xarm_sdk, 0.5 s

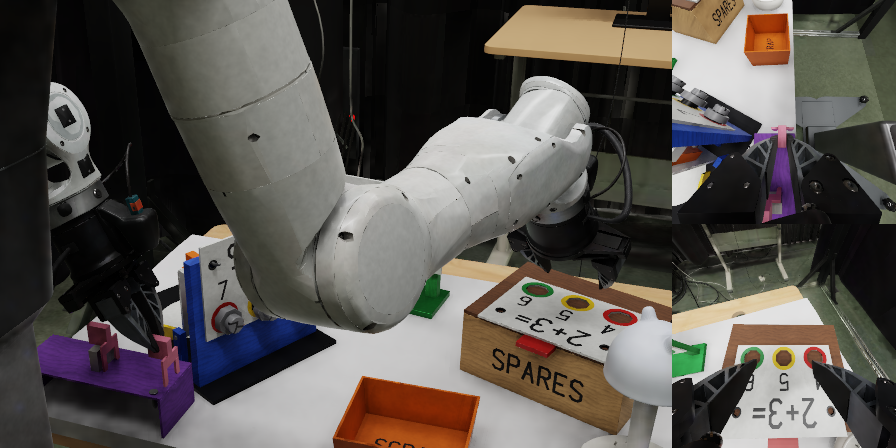R 488 -436 141, 54 -19 -82, -32 -95 0, 69. L 231 -14 118, 1 -46 -89, -100 0 -1, 9. Camera -434 -465 611, 86 30 -42, 33 -94 0
right.set_servo_cartesian([487.7, -436.3, 141.4, 179.9, -35.1, -18.9])
right.set_gripper_position(741)
left.set_servo_cartesian([230.5, -14.0, 118.1, -179.1, -27.2, -90.3])
left.set_gripper_position(101)

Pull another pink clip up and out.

right.set_servo_cartesian([488.0, -435.5, 142.0, 179.9, -35.1, -18.9])
right.set_gripper_position(746)
left.set_servo_cartesian([229.8, -14.3, 114.8, -178.9, -27.2, -90.5])
left.set_gripper_position(0)
